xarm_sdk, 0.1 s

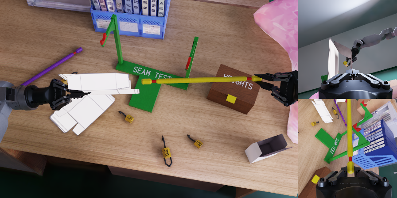R 557 -211 330, 42 71 -57, 68 17 71, 15. L 430 245 296, 15 -94 29, -93 -24 -27, 2. Camera 92 -6 1163, 38 8 -92, 21 -98 0
right.set_servo_cartesian([557.3, -211.2, 330.3, 128.7, -24.1, 131.3])
right.set_gripper_position(125)
left.set_servo_cartesian([429.9, 245.0, 296.4, -42.9, -66.3, 144.7])
left.set_gripper_position(20)

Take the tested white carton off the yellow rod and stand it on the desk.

right.set_servo_cartesian([557.9, -215.2, 329.2, 128.9, -24.1, 131.2])
right.set_gripper_position(0)
left.set_servo_cartesian([429.2, 248.8, 297.6, -42.8, -66.3, 144.7])
left.set_gripper_position(4)
